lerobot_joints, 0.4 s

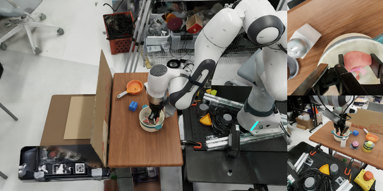R joints 9 15 -2 -140 0 155 27, 488 57 47, 0 0 -100, 34 94 0, 46. Camera 492 858 1188, 4 -64 -77, -100 -7 0
{"j1.pos": 8.5, "j2.pos": 15.2, "j3.pos": -1.9, "j4.pos": -139.5, "j5.pos": 0.4, "j6.pos": 154.8, "j7.pos": 26.6, "grip.pos": 52}

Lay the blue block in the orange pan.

{"j1.pos": 8.7, "j2.pos": 14.4, "j3.pos": -2.0, "j4.pos": -138.5, "j5.pos": 0.4, "j6.pos": 152.4, "j7.pos": 27.1, "grip.pos": 70}
